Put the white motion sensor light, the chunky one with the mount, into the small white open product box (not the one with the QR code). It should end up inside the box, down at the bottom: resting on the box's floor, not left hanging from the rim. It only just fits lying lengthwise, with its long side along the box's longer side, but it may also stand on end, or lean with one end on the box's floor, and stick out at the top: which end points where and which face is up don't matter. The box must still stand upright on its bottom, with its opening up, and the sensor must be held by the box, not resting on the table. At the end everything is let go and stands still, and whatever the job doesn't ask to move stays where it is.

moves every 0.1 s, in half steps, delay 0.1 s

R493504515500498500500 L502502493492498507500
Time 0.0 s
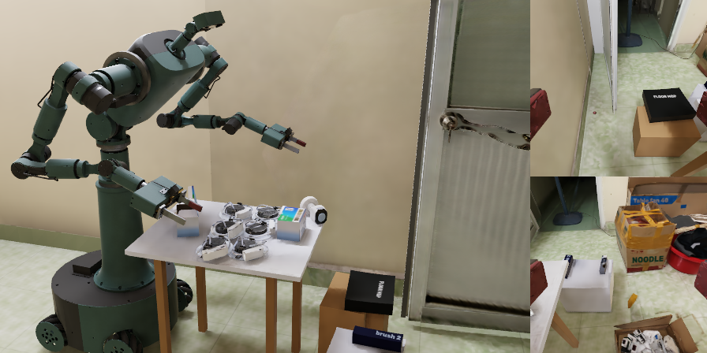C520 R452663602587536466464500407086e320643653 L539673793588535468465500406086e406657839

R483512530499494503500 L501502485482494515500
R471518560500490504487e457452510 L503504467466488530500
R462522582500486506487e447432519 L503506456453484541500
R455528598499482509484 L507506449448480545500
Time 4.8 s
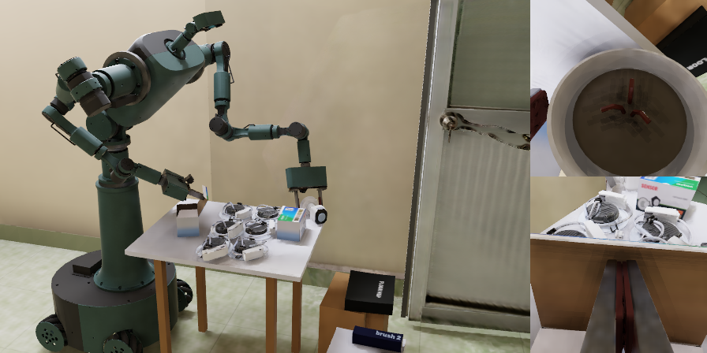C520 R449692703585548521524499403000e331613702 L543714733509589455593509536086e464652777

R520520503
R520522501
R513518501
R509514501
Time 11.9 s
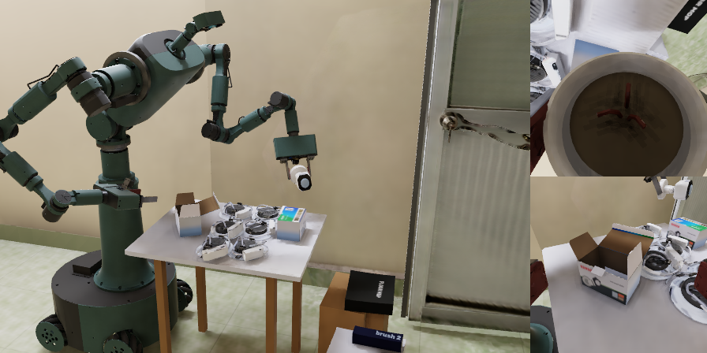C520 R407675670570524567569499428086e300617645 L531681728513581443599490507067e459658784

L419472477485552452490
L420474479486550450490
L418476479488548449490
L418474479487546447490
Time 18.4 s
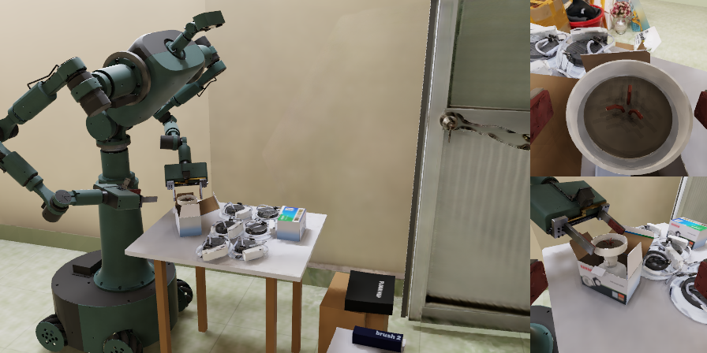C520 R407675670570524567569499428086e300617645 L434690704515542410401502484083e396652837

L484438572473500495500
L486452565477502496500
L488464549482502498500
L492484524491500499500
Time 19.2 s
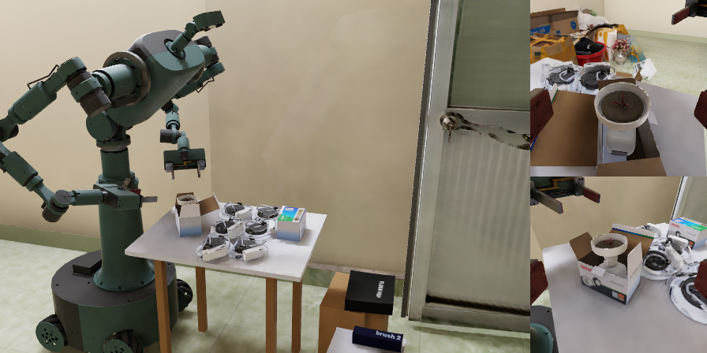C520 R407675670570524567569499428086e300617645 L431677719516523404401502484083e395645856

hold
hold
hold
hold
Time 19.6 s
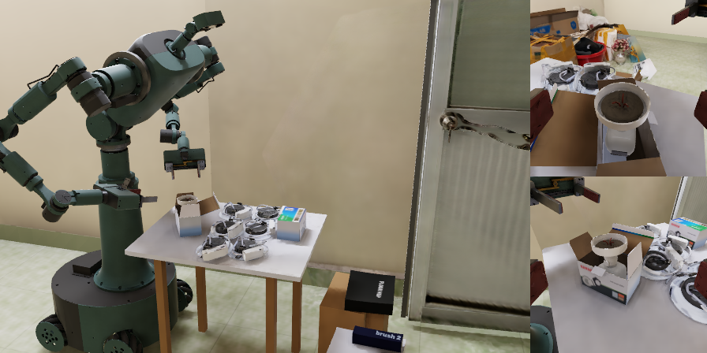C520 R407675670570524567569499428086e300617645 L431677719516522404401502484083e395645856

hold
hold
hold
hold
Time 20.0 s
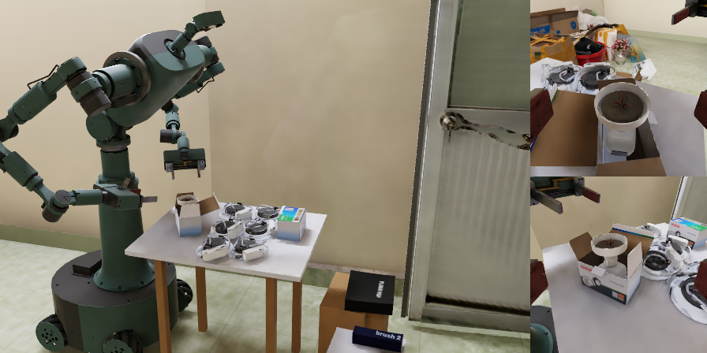C520 R407675670570524567569499428086e300617645 L431677719516522404401502484083e395645856

hold
hold
hold
hold
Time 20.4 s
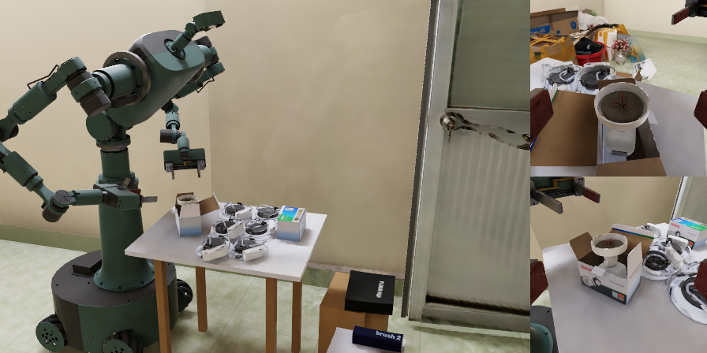C520 R407675670570524567569499428086e300617645 L431677719516522404401502484083e395645856

done
